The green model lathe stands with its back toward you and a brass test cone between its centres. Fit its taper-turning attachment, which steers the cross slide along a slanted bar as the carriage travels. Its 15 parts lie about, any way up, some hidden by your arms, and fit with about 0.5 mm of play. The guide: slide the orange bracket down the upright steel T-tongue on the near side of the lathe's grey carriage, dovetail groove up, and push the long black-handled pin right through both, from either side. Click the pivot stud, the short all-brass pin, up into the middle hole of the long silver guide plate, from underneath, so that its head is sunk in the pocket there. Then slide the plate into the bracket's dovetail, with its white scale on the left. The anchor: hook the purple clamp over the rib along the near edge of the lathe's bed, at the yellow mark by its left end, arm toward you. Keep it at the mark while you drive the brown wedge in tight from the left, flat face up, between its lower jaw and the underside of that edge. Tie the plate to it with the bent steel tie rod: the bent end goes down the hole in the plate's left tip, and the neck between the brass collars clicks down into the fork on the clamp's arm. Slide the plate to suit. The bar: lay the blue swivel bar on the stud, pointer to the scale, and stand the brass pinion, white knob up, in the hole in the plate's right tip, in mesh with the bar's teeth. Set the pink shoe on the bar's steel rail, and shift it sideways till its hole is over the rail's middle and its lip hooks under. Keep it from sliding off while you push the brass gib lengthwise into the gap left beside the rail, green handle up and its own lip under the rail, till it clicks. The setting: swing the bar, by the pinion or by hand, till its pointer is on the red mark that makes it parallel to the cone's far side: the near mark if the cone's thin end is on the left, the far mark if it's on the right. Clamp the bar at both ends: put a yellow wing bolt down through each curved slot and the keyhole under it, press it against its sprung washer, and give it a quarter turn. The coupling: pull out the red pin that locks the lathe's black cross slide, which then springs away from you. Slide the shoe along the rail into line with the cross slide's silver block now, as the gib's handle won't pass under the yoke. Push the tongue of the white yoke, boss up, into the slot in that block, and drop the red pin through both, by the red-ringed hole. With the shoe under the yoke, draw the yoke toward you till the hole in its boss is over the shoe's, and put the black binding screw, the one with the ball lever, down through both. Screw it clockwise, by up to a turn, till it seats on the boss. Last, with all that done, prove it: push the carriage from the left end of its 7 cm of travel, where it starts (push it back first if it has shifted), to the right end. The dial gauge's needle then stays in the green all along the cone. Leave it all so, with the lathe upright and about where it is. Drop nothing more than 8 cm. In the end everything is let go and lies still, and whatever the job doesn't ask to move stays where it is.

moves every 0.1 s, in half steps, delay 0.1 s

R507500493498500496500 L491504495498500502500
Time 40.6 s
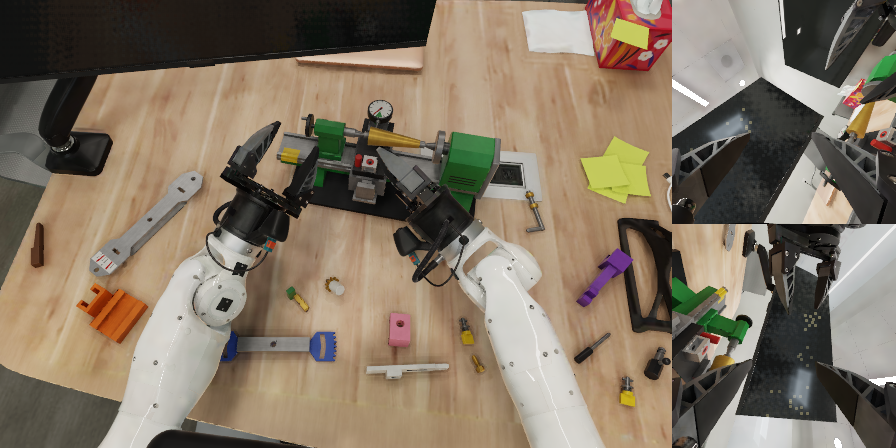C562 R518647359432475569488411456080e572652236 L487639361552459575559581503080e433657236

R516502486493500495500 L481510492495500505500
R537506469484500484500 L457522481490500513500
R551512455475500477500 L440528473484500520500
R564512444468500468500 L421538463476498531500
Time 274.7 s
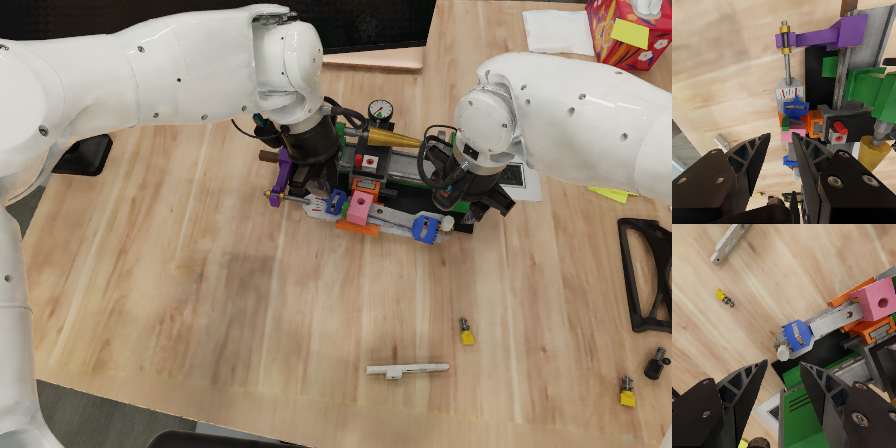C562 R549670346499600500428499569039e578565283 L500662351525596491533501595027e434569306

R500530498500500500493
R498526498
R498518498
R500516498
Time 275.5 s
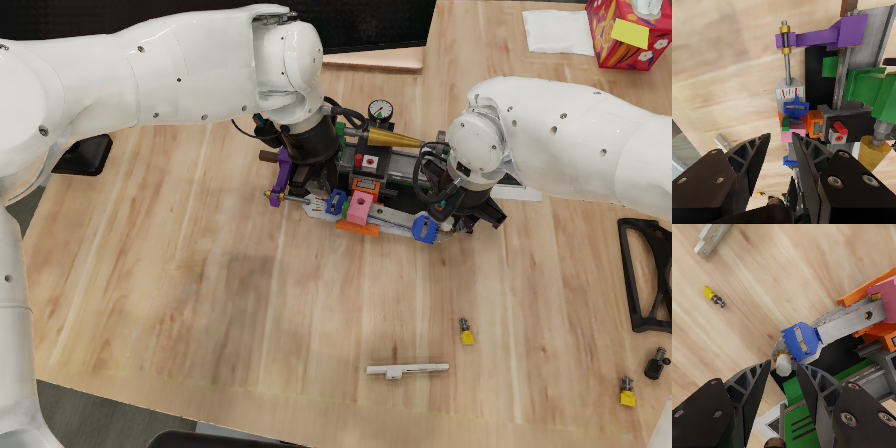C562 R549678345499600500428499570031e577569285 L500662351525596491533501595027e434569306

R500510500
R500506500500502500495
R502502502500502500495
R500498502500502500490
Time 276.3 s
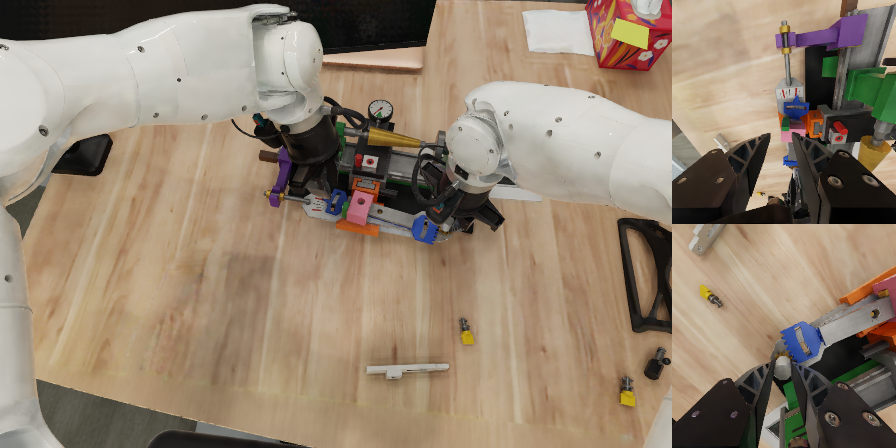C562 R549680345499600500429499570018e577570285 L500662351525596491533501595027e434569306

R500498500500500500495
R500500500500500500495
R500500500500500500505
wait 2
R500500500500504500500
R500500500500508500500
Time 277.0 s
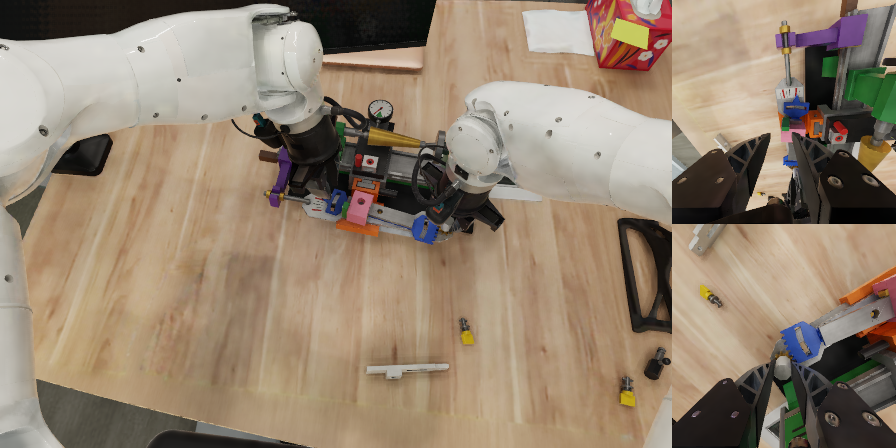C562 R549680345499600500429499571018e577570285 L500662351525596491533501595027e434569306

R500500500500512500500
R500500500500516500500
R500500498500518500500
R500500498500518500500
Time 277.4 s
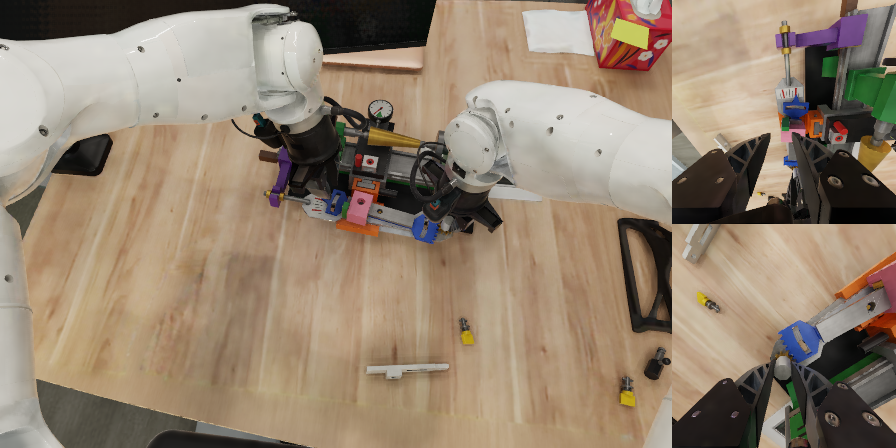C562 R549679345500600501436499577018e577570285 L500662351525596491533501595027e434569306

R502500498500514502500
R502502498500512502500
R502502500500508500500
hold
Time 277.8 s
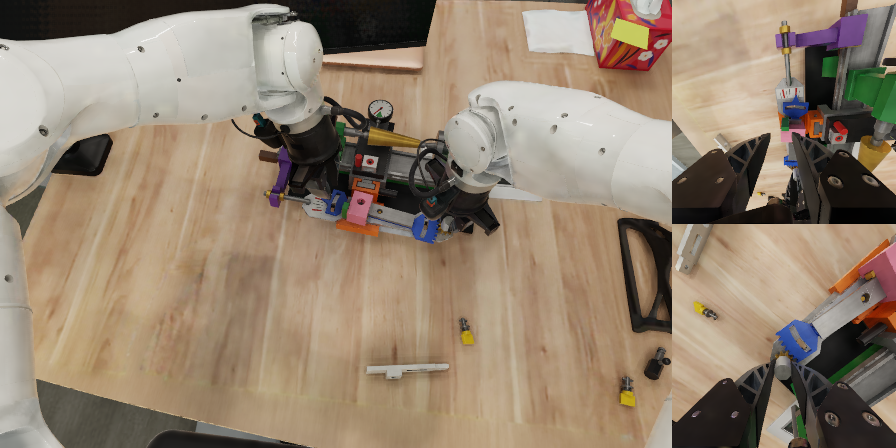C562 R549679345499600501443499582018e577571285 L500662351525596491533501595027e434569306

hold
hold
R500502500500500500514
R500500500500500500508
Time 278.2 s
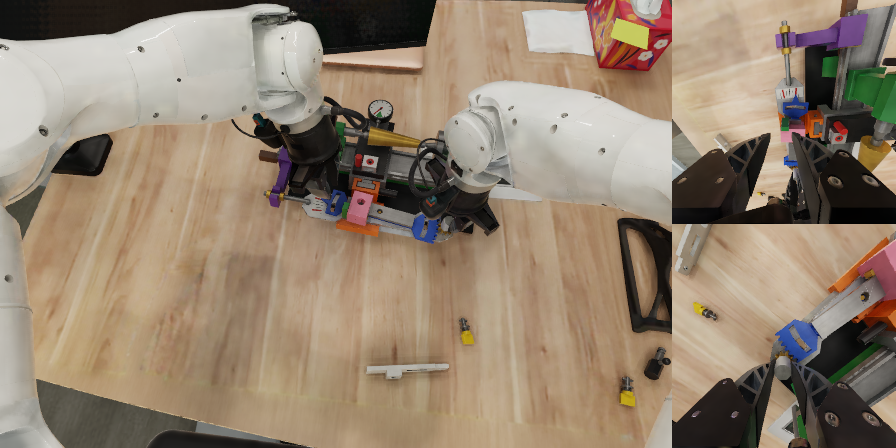C562 R549679345499600501443499582020e577571285 L500662351525596491533501595027e434569306

hold
hold
hold
hold
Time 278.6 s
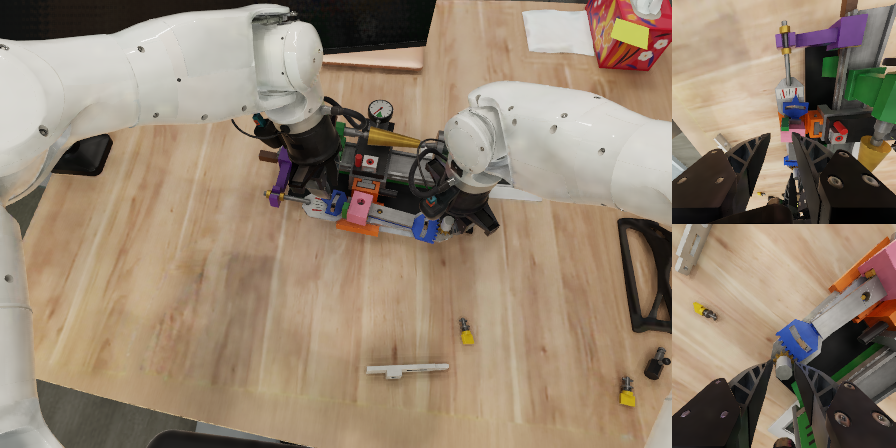C562 R549679345500600501443499582026e578570285 L500662351525596491533501595027e434569306

hold
R500494500
R500488500
R500474500
R500462502
R500464504
R500472502
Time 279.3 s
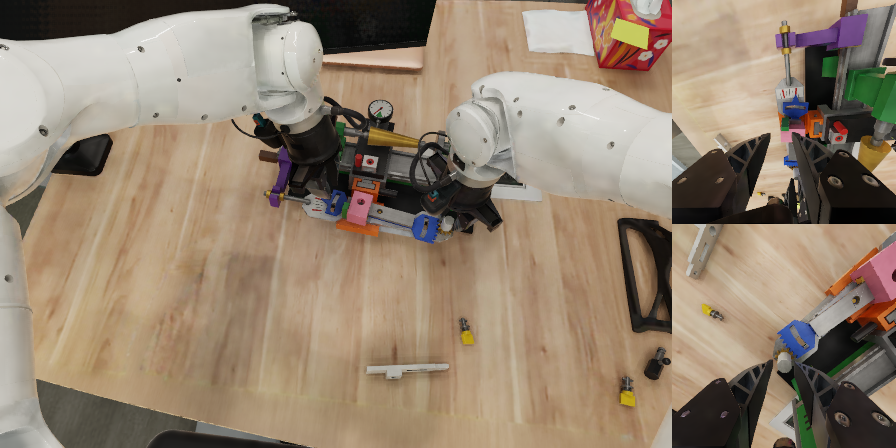C562 R549675345500600500443500582026e578568284 L500662351525596491533501595027e434569306

R500484500
R500492500
hold
hold
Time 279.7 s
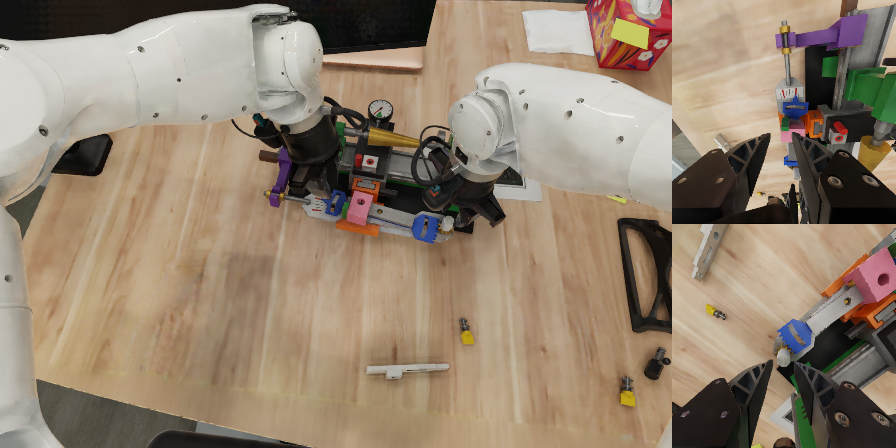C562 R549672345500600501443499582026e579567283 L500662351525596491533501595027e433569306

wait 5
R501496494500494502500 L500494496
R503494488498490502500 L497486490500500498500
R509494473499478504500 L493466479501500492506
R513494458497466506500 L492450471503500490506
R517500445495456511505 L491430461502500486506
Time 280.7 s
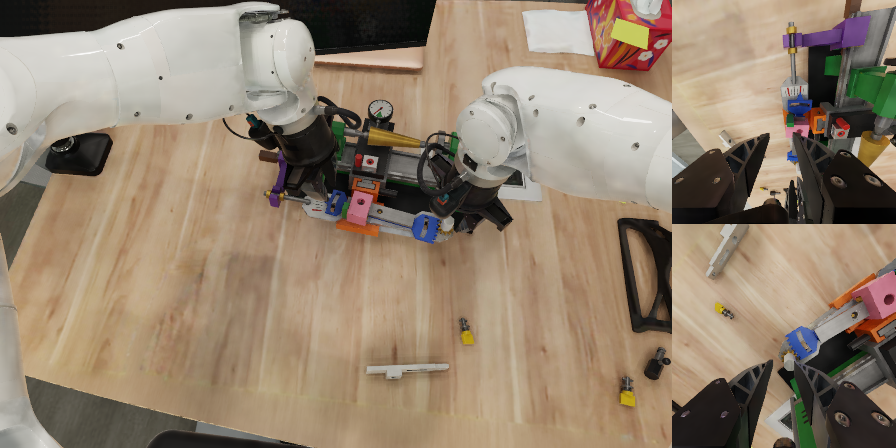C562 R549671340497600499433499574026e582565281 L499658348528596491532500595031e428566304

R519506441496450513505 L490420453502500482500
R518516435496448513505 L488418453504498479500
R516520436496448513500 L488422453504500481500
R516528434494448513500e546530466 L491434459502500486500
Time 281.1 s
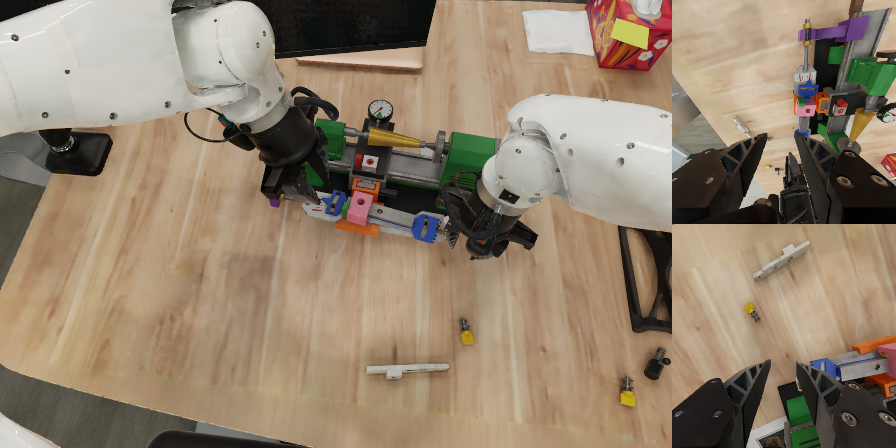C562 R552673328490599493410494543032e590565274 L497643339540591492531494595035e414561296

R516532434494448513500e546538468 L494446468503500490500e454498469
R514544432494450515500 L495464478501500494500e470504482
R514548432494452513500 L498478486
R511548442493464509500 L499490494
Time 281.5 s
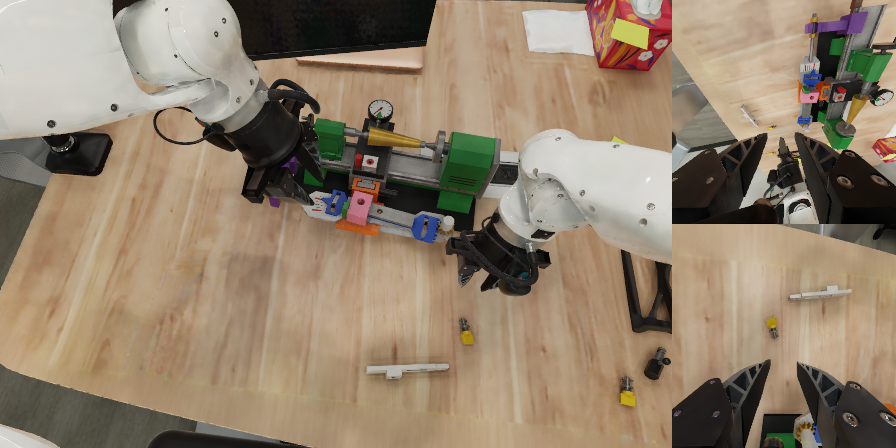C562 R555679316486598485401487505033e597571269 L495634333545589493531491595035e406560290

R508546451493472509500 L500496498
R504536465495482507500
R503528473496492502500e497500504
R501514488e491490509
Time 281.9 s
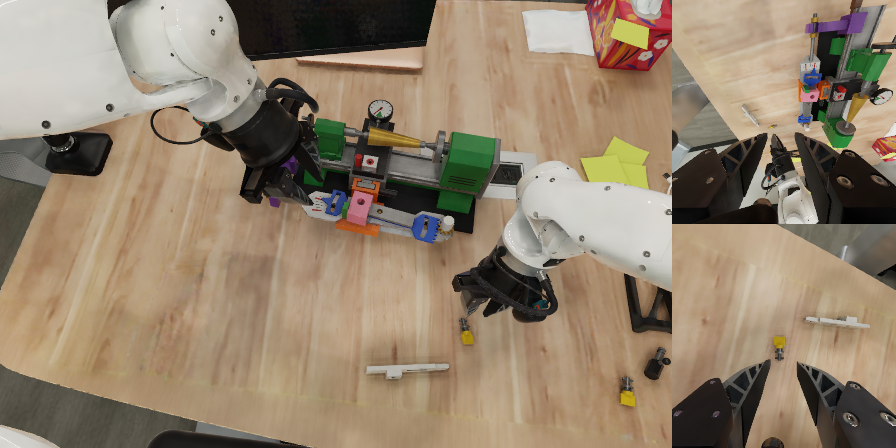C562 R557687307484596479403481488033e601578266 L495633332546589493531491595035e405559290

hold
R499498504
hold
hold
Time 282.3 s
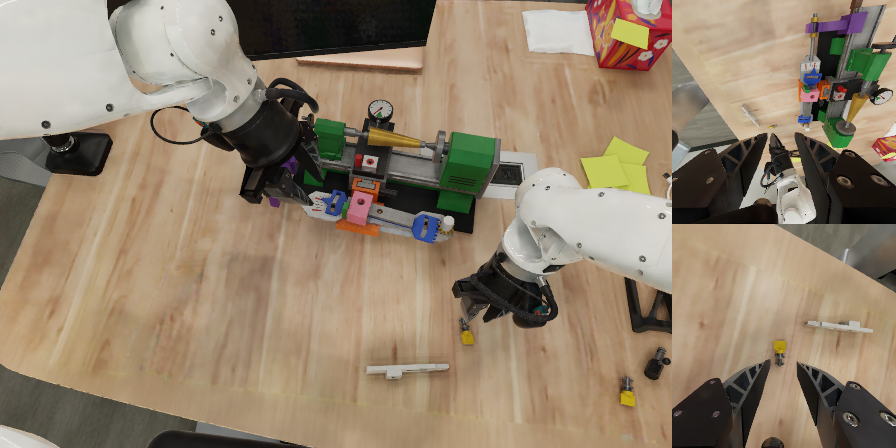C562 R557688306485596478403481487033e600577267 L495633332546589493531491595035e405559290

R500510500
R500518498
R499534494
R497540494e484506520
R499530492e482496520
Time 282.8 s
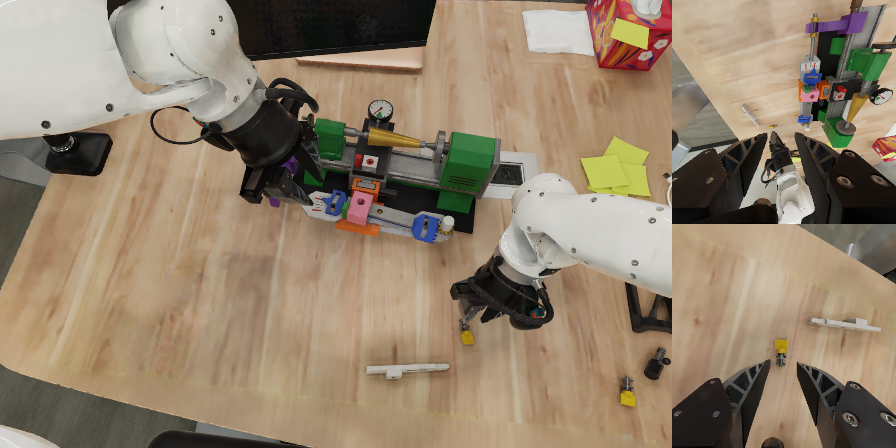C562 R557692307484597479403481487033e600578268 L495633332546589493531491595035e405559290

R501522494
R500520502
R500524496
R497518494e486496516
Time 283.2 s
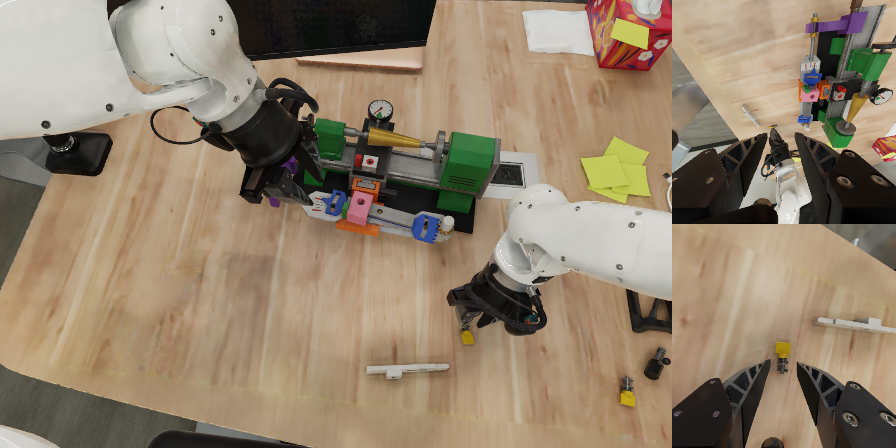C562 R557697306485597479403482486033e597579271 L495633332546589493531491595035e405559290

R497516494e484490516
R500512500
R500514502
R500512498
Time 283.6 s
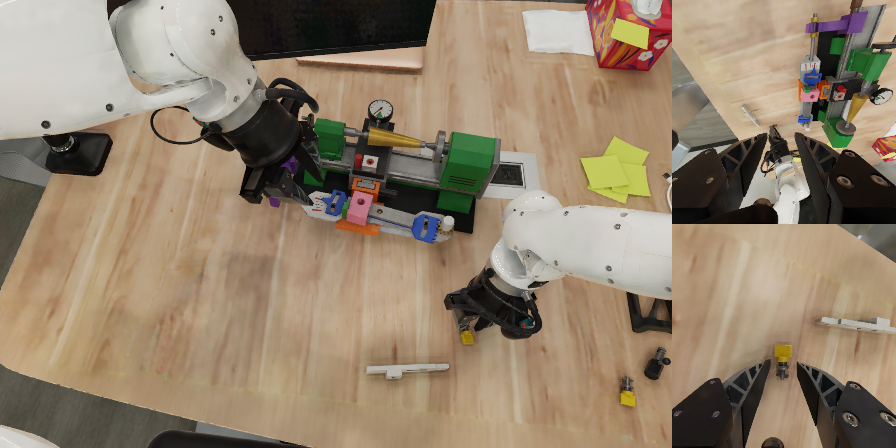C562 R556699306485597479403481486033e595578274 L495633332546589493531491595035e405559290

R499510494
R500508496e485490512
R500506498500500500477e485488512
R500500504502498500477
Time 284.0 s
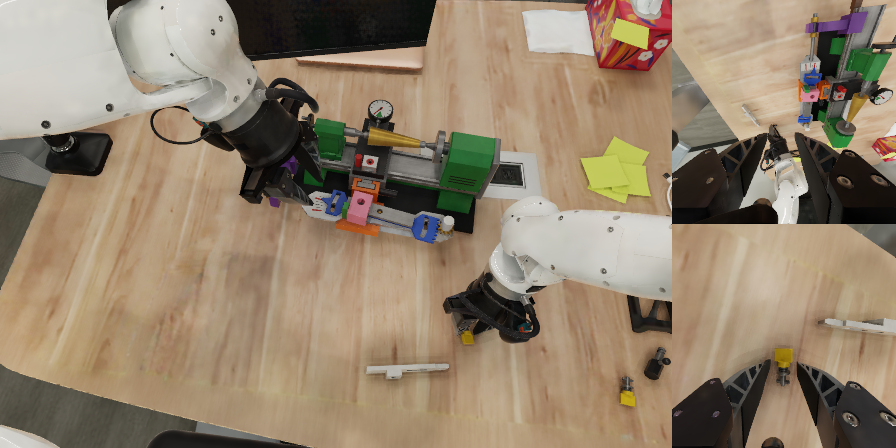C562 R556701305484596478403481487027e594579275 L495633332546589493531491595035e405559290

R498498502500500500488
R502500498500500500493
R502500500500500500493
R500500500500500500493
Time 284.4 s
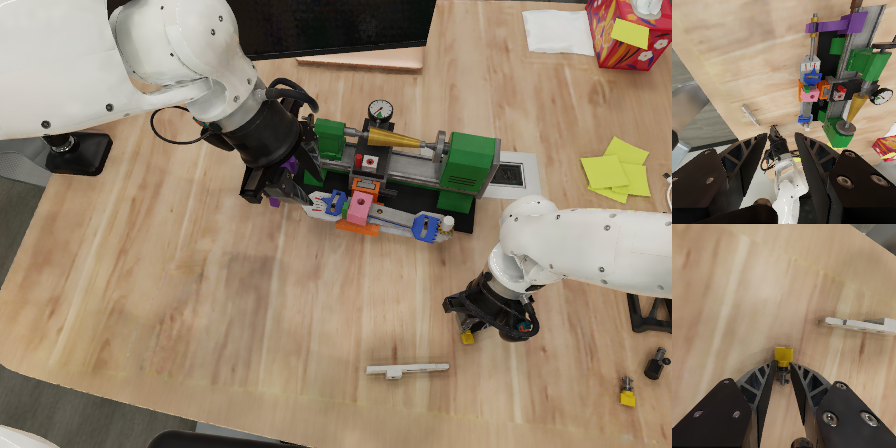C562 R556701305485597479403481486017e593578275 L495633332546589493531491595035e405559290

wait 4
R502490500 L508502499
R500480500 L514504498
R496458497498504502490 L524510497
R491442491496506502490 L532514496
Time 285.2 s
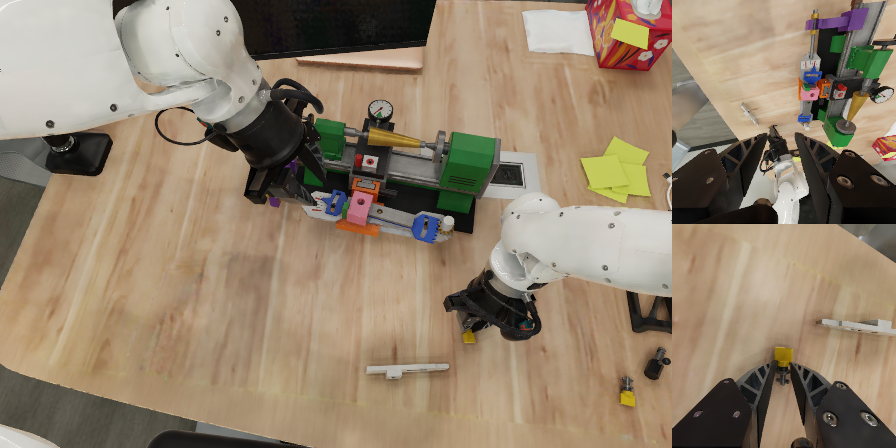C562 R556698305484596478403481487017e593576275 L497633332546589493531491595035e406559291

R476440483489520509490e499456488 L526512497
R459446475480532519490e493462493 L516508498
R456452483476536521490 L508504501
R455454491474538521490 L504504501
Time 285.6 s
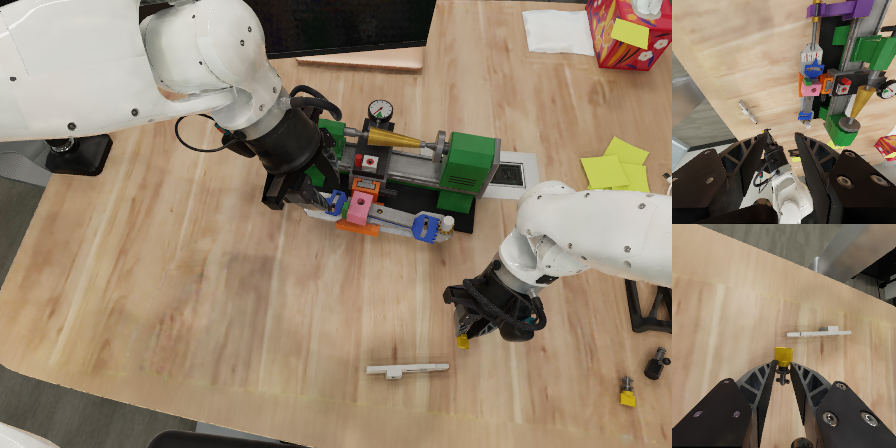C562 R549688300471591471404471507017e593569272 L501635331546589493531491595035e409560293

R458458501472538520490
R460460505472538520490
R463462511474538519490
R463462513472538520490
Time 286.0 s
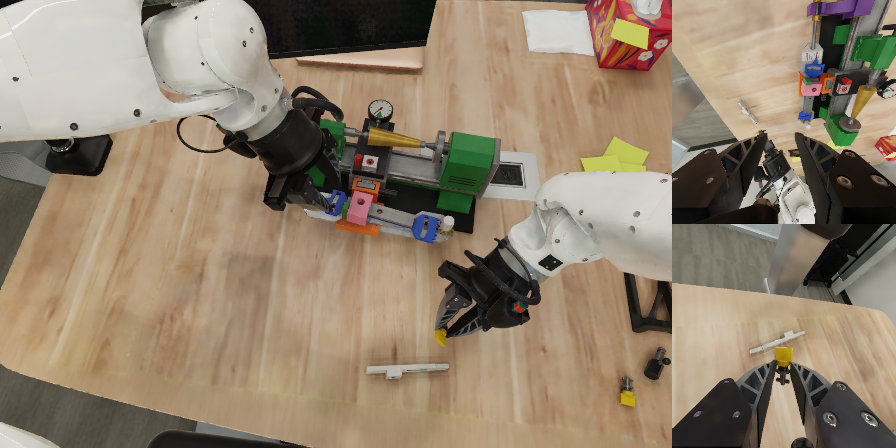C562 R540678299447577465417462541017e592567273 L501635331546589493531491595035e409560293

R464464519472538522490
R462464521474538519490
R462464521471542524490
R464466522470540522490e519524490
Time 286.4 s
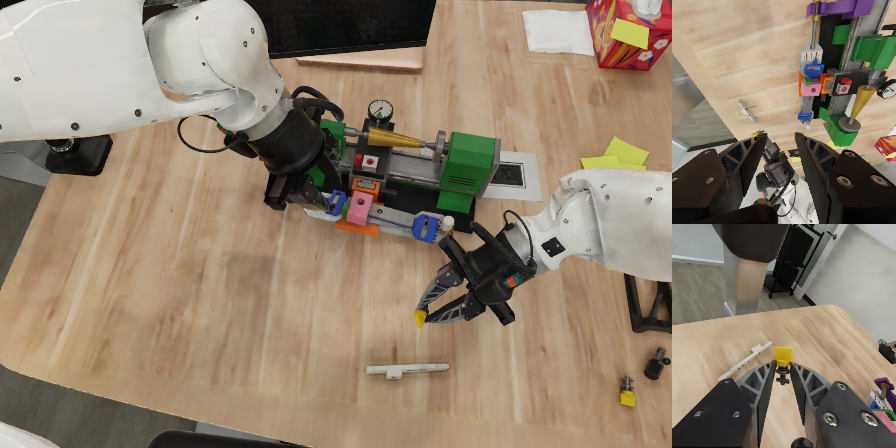C562 R531670303427561469439462570017e593570273 L501635331546589493531491595035e409560293

R465466528473540524490
R465466530472540522490
R466466534472538522490
R462464537472538522490e528532478
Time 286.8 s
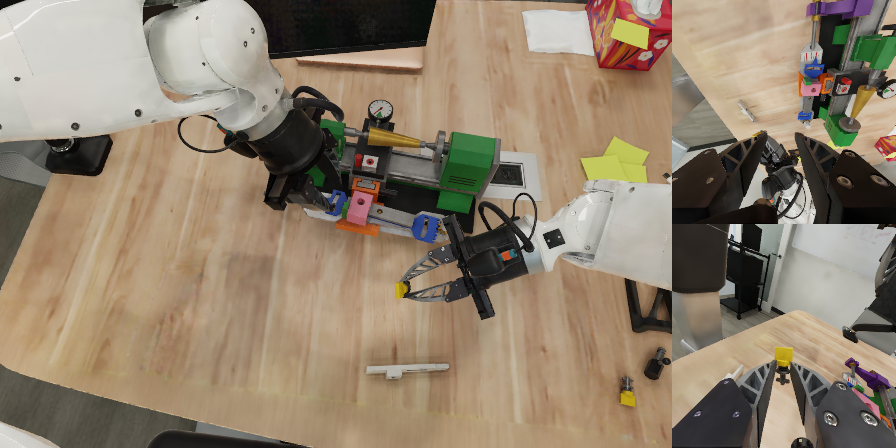C562 R524661310411542484470470591017e595573272 L501635332546589493531491595035e409560293

R461464545470538520490e535542472
R466460553471540524490
R469466558474536521490
R468470564478530519490
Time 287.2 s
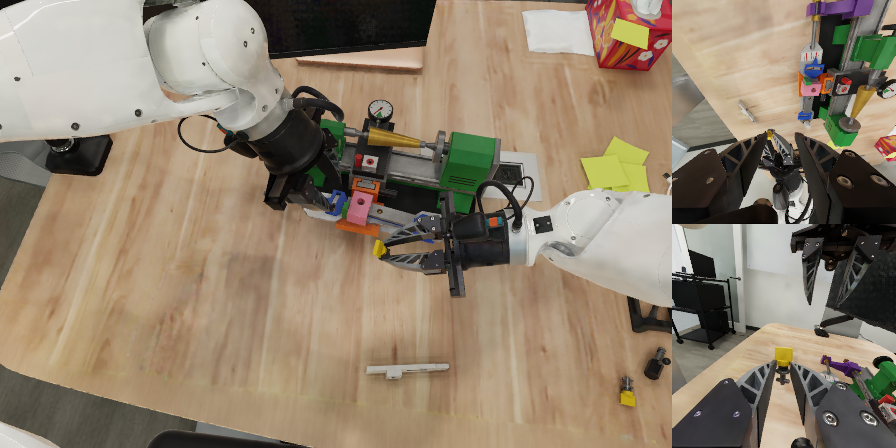C562 R516653321404526503500488599017e598578269 L501635332546589493531491595035e409560293

R462484549485518512490e497526508
R457500529493508505490e493526511
R467508512496504502490
R476510501
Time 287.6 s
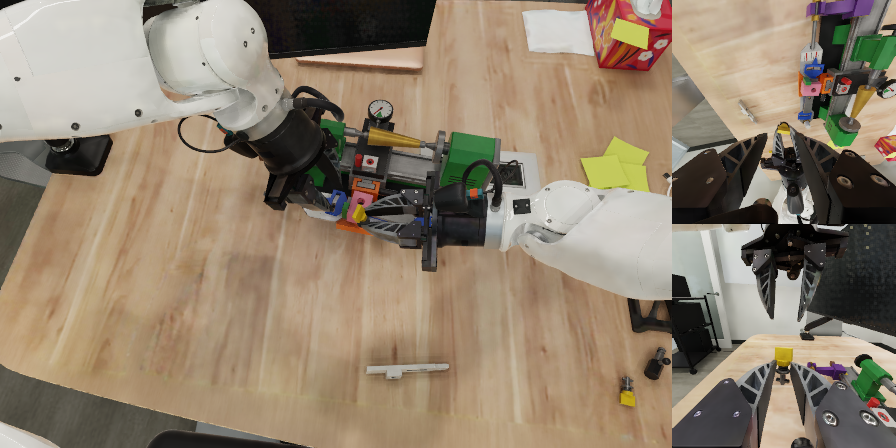C562 R509650330403520513512496599017e598581271 L501635332546589493531491595035e409560293

R486504500
R492502497
R496502499
R496502499
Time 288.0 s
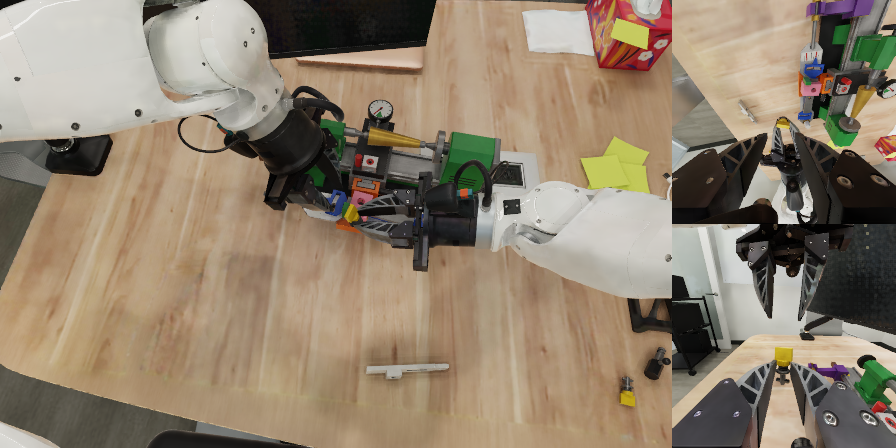C562 R507650331403520513513497599017e597582272 L501635332546589493531491595035e409560293

R498502498
hold
L502504500504506500500
L506510499506510499500
L512522497506516499500
L514528496508520499500
L512528499506514499500
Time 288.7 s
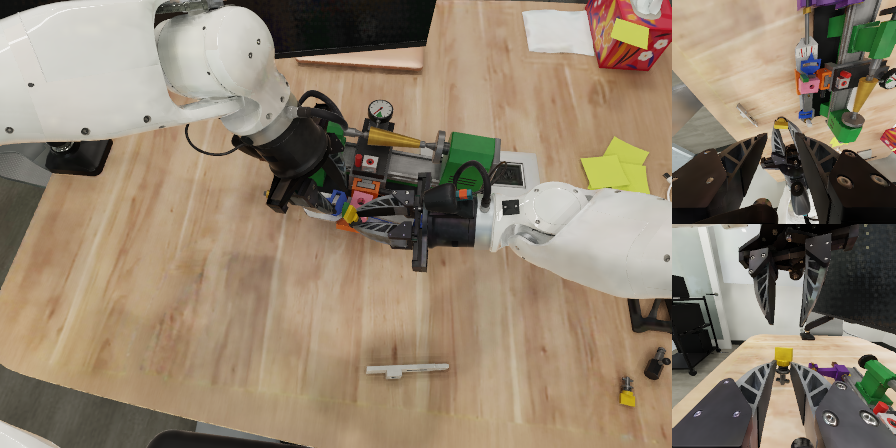C562 R507650331403520513513497599017e596582272 L503638332546589493539486591035e411560294

L512524499502506500500
L510520497
L506512497500502500500
L504512498
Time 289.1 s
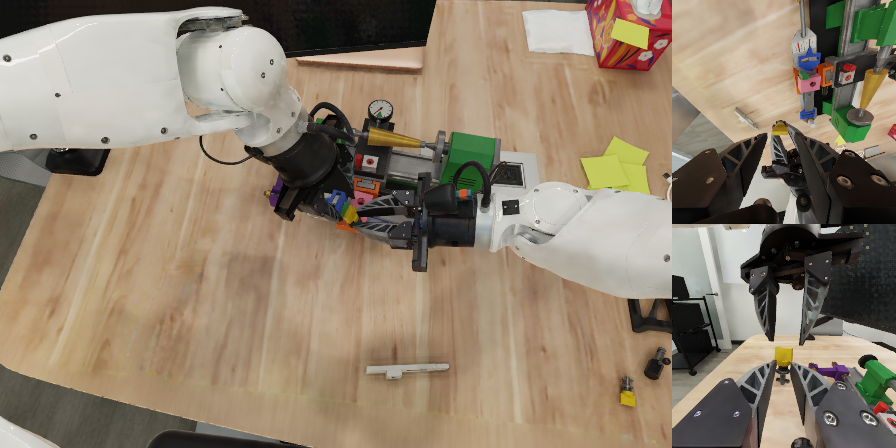C562 R507651331403520513513497599017e596582272 L505642331546589493543485589035e413562296

L506512499
L506514499
L504510500
L502508500
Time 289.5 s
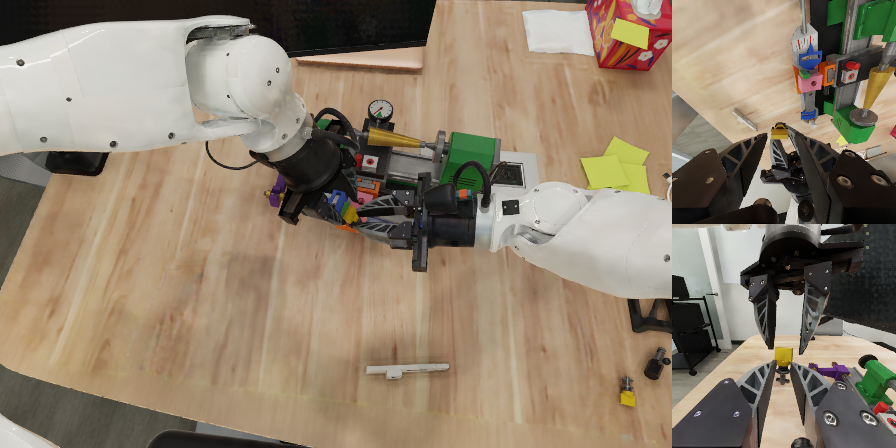C562 R507651331403520513513497599017e596582272 L507645331546589493544484589035e414563297

L504508500
L502506500500500500481
L500502498500500500481
L500500500500500500489
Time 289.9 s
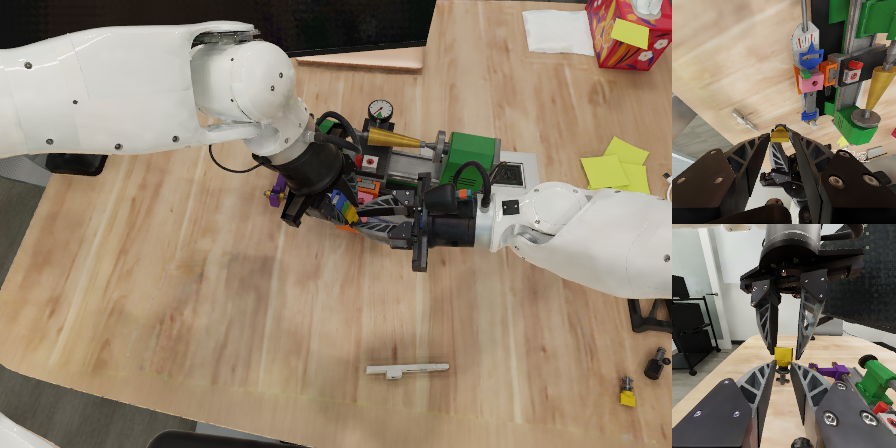C562 R507651331403520513513497599017e596582272 L507646331546589493544485588025e414563297

hold
hold
hold
L500498500500500500506
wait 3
R498500500500500500514
R498500500500500500510
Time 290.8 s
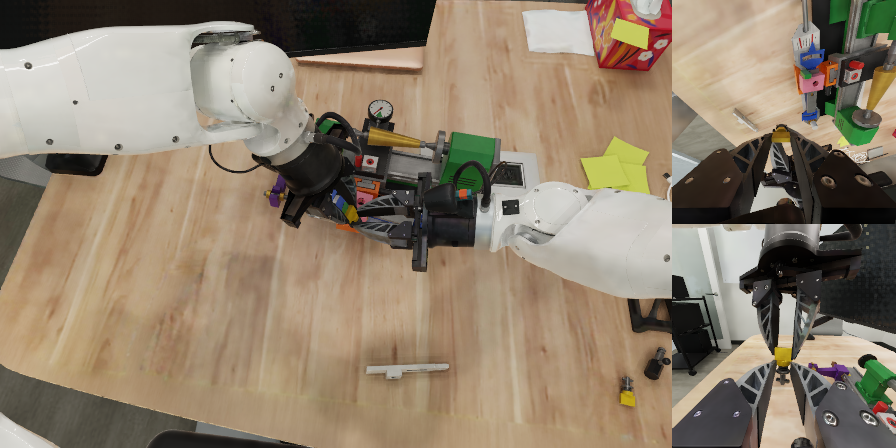C562 R507651331403520513513497599018e596582272 L507646331546589493544485588022e414563297

R500500500500500500506
hold
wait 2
R510498501
R518496500
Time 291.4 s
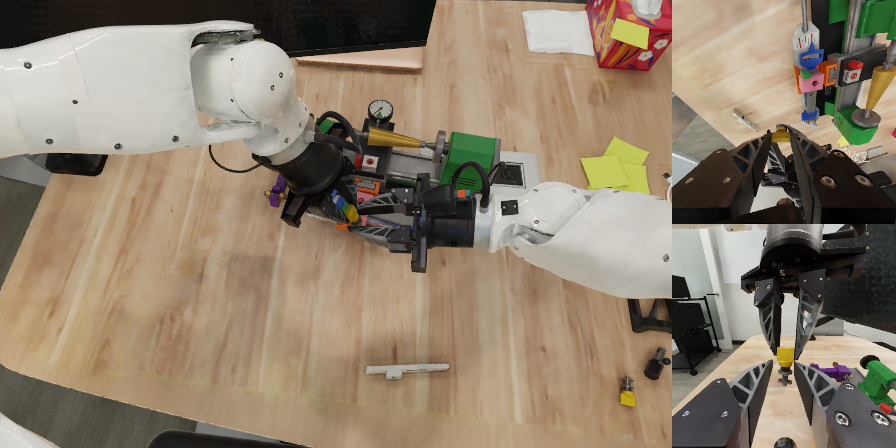C562 R506650330403520512512497599026e597582272 L507646331546589493544485588022e414563297

R528494499
R530492500
R529492503
R522494501
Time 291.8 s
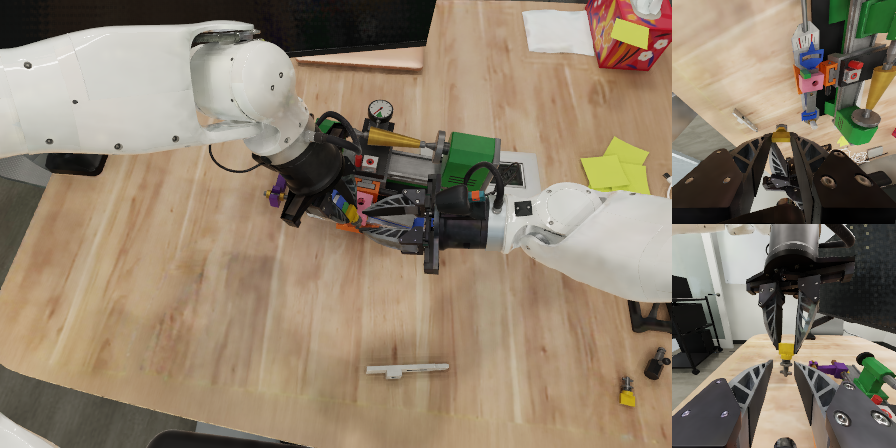C562 R511650329403520512512497599026e598582270 L507646331546589493544485588022e414563297

R518496502
R516496502
R516494502e512506484
R518494502e514508484
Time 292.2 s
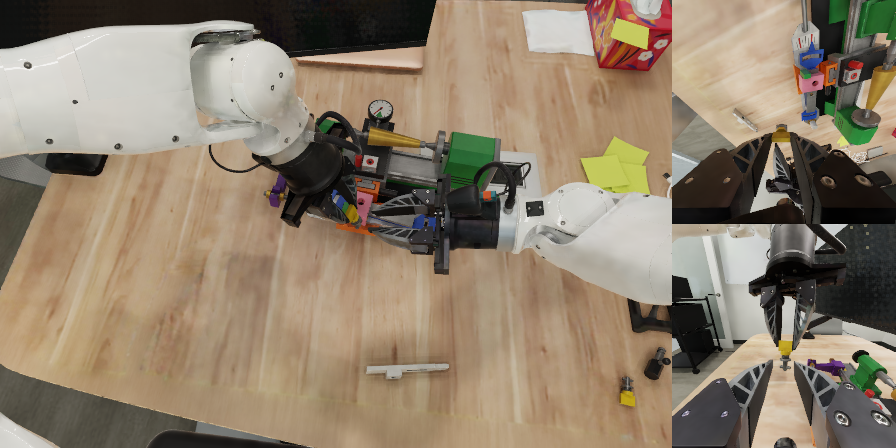C562 R514649329403520512512497599026e600582269 L507646331546589493544485588022e414563297

R516498500
R510502499
R504500500
hold
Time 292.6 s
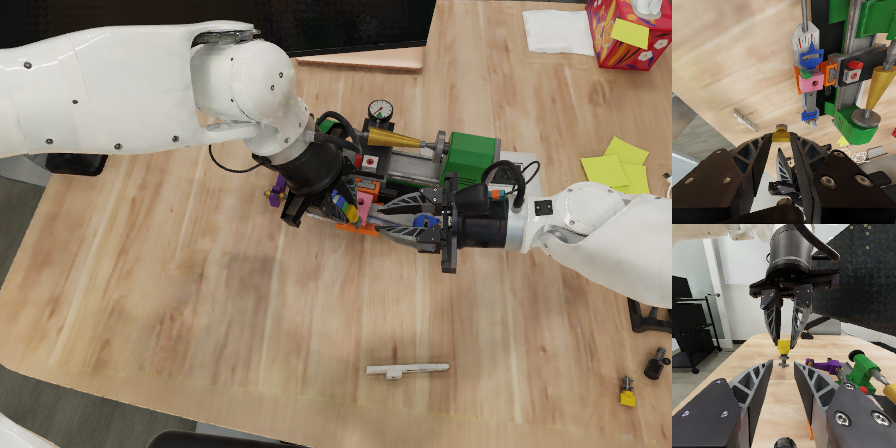C562 R516649329403520513512497599026e601582267 L507646331546589493544485588022e414563297

hold
R511504495500498498500 L499506506500498502500
R521508491501496496500 L497510512500498504500
R548518482505490489500 L495520527499494512500
R567524472508484485500 L490530537500490520500
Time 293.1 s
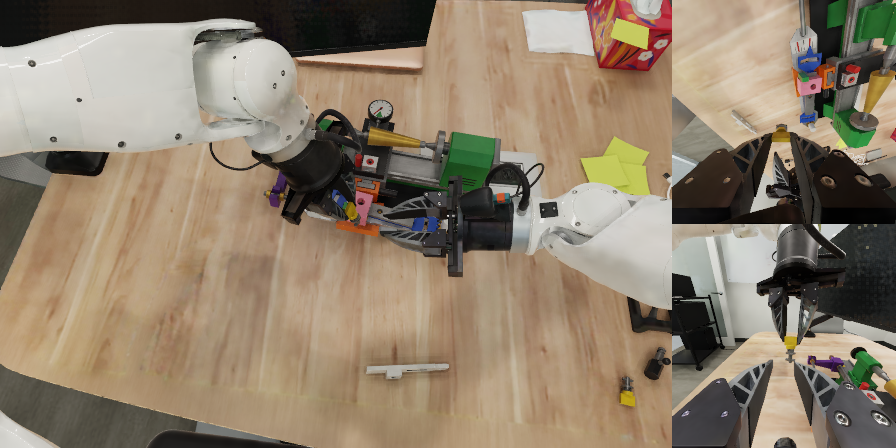C562 R519650327403522509509496600026e602582266 L506647333543590494543486589022e416563298

R591534467511476478500 L490538548499484528500
R602538461515470472500 L488542552500482532500
R606540463516466466505e515506478 L489542556500482534500
R606538461518462464505e513508478 L487542556500480536500
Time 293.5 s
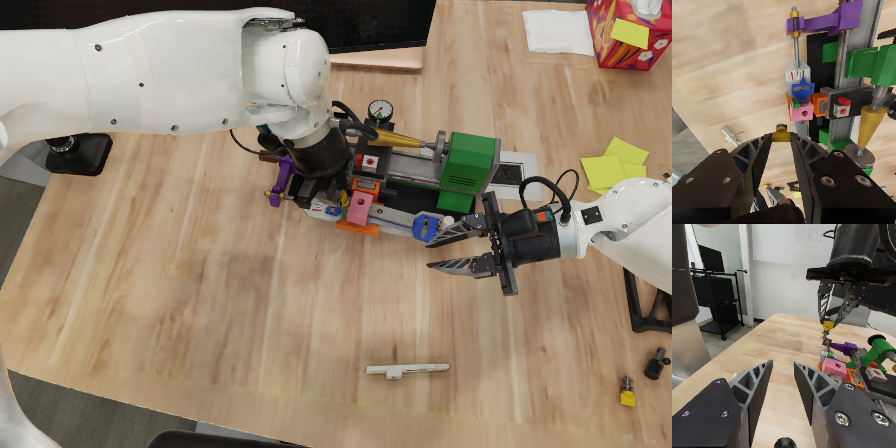C562 R537658318408539492486488598027e604582263 L504654343525597498534494594022e428563303

R604538463518462466500 L489546556502482532500
R600540460516460464500 L490548554501486528500
R594534464517460462500 L492550535500492516500
R590530465519458461500 L496548519499496508500
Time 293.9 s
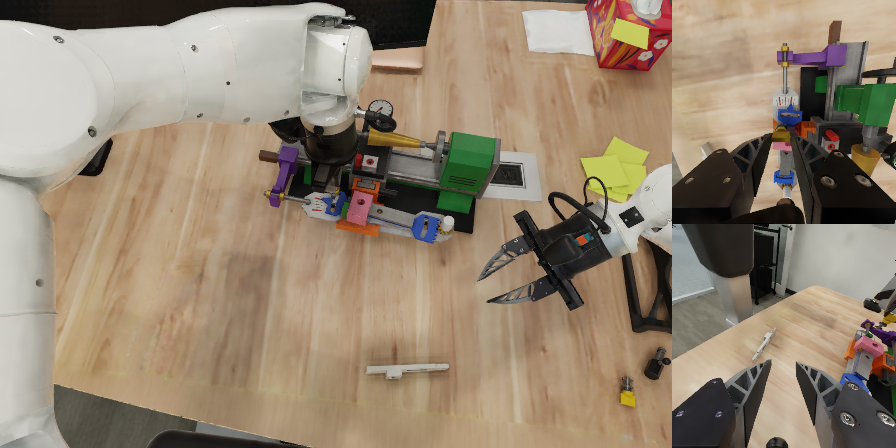C562 R558667309428564473454485588030e605581260 L501663354504600500524499597022e444567306

R588528465520458463500e515494472 L497538504
R588528465518458466500e520502463 L502526498
R590532459518458466500 L502512500
R591534457518458466500 L502506500
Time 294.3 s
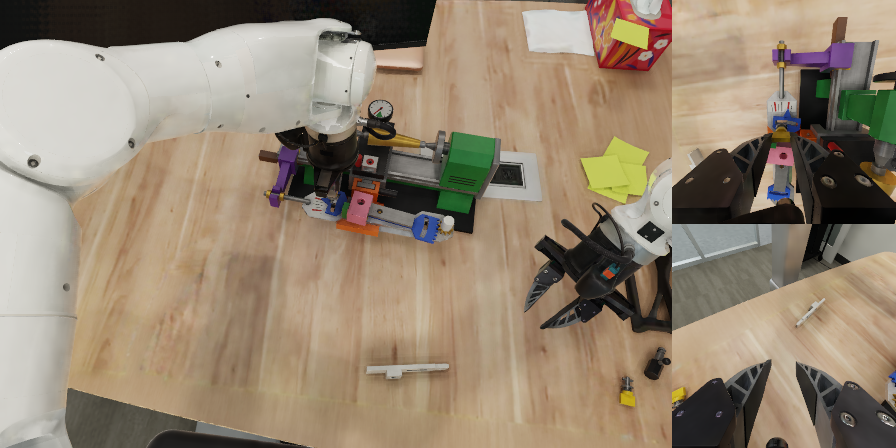C562 R578675301460585464425493566030e608580255 L501669355501600499522500598022e448571307

R592532459518460468500
R595534454516462468500
R591536453515466472500
R587536453513472476500
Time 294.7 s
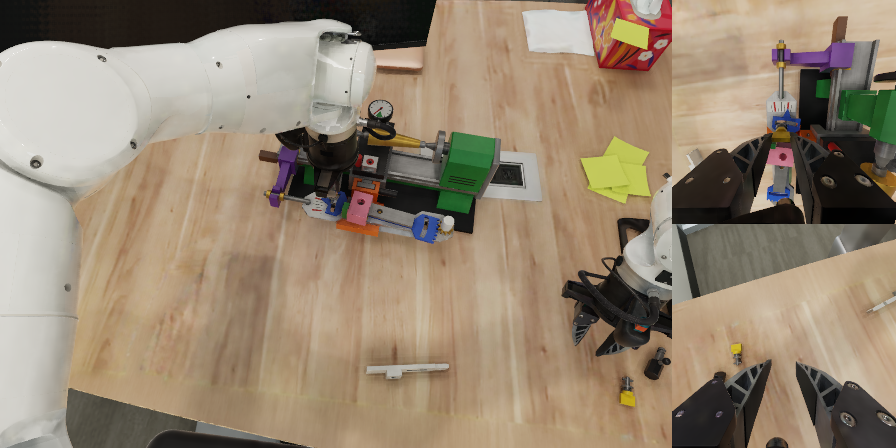C562 R599682292495595469409508540030e612582244 L501669355501600499522500598022e448572307

R571534455508480483500
R558530461504486487500
R537520473503492494500
R522512479502496498500
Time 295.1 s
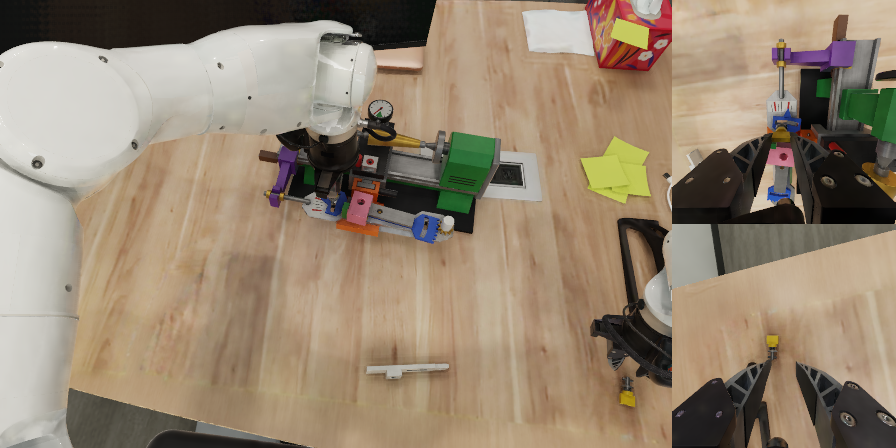C562 R614688286512596475405519527030e615586233 L501669355501600499522500597022e448572307

R509506491
R500502496
hold
hold
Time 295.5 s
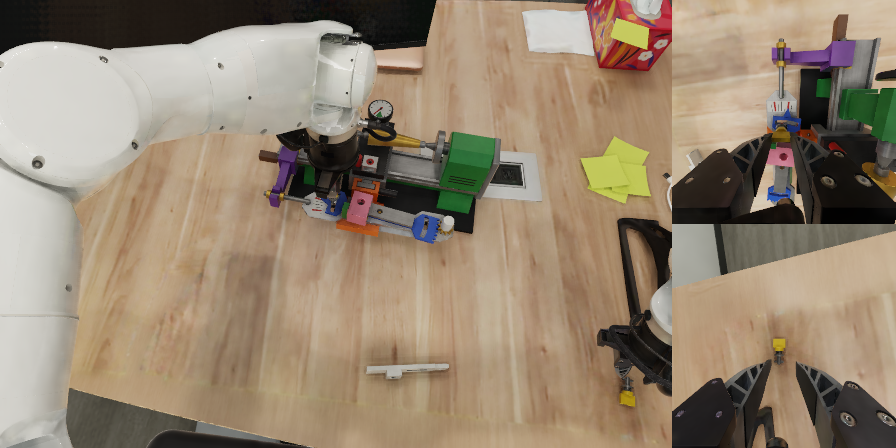C562 R616689284513596476405519526030e615587230 L501669355501600499523500597022e448572307

hold
L498506498499498494500
L498512498499498490500
L498508496499498492500
L501508496
L501512496
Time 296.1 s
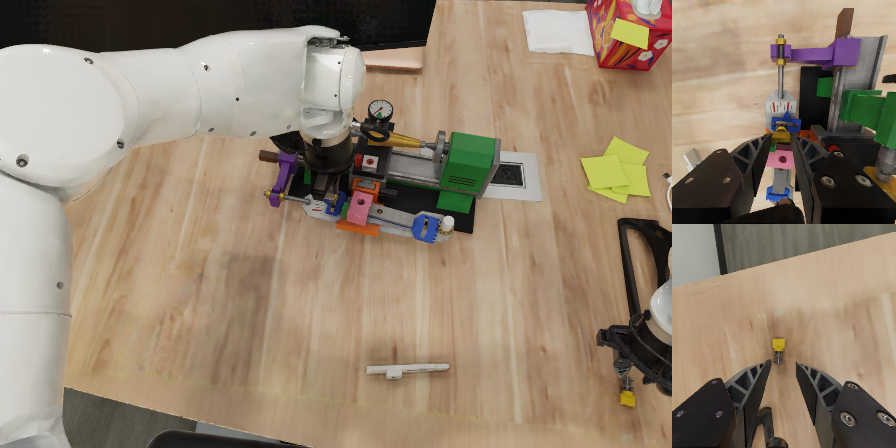C562 R615689284513596476405519526030e615587230 L501671356506600500522499598022e445573308

L500510496
L500510498
L500512500
L500508500
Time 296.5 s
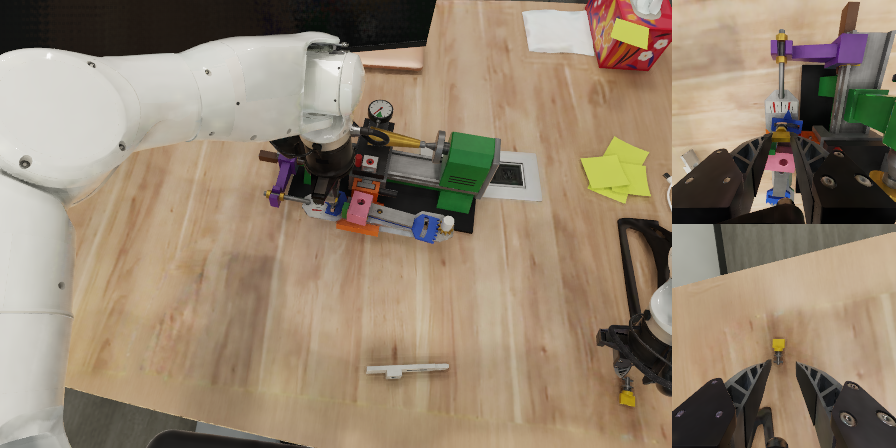C562 R615689284513596476405519526030e615587230 L501673355506600500522499598022e445574308

L500508500
L500512500
L500510498
L500510498
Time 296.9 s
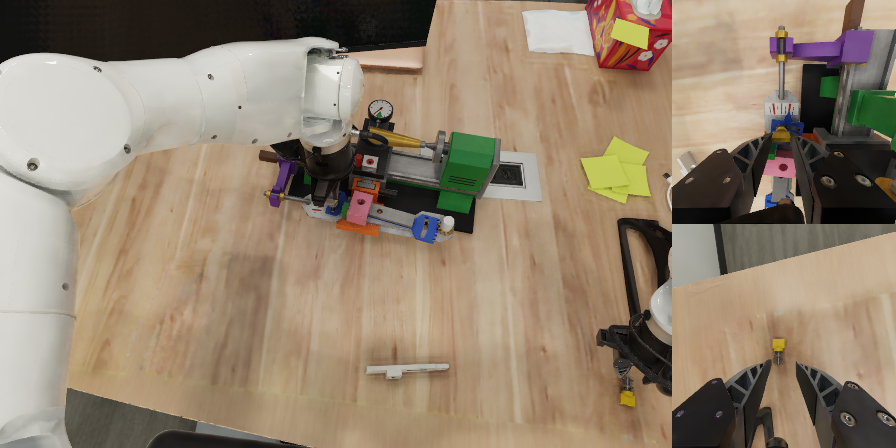C562 R615689284513596476405519526030e615587230 L501675355506600500521499598022e445575308

L500512500
L500510500
L500510500
L500514500
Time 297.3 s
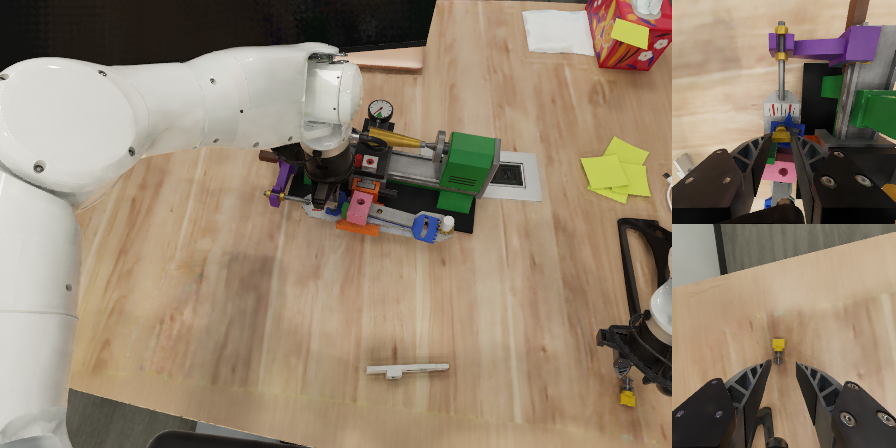C562 R615689284513596476405519526030e615587230 L501677355506600499521499598022e445576308

L500512500
L500506498
L500500500
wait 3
L500500500500506500500
L500500500500512500500
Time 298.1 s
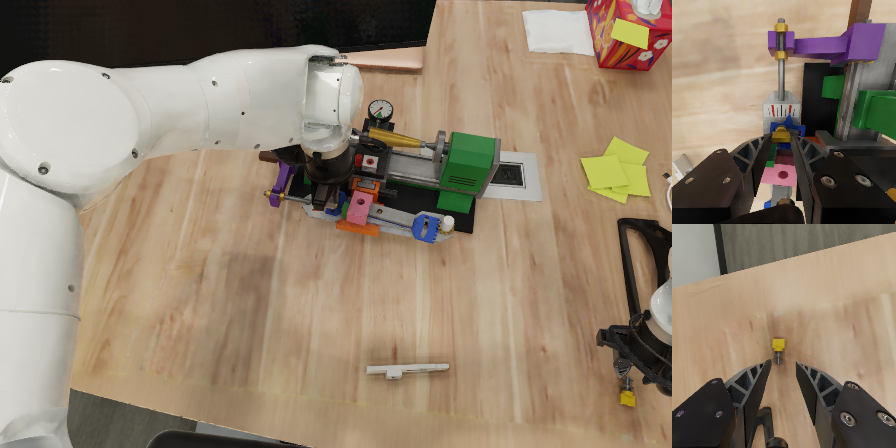C562 R615689284513596476405519526030e615587230 L501678355506600499522499598022e446577308

L500500498500524500500
L500502498500534500500
L500502498500538500500
L500502498500538500500
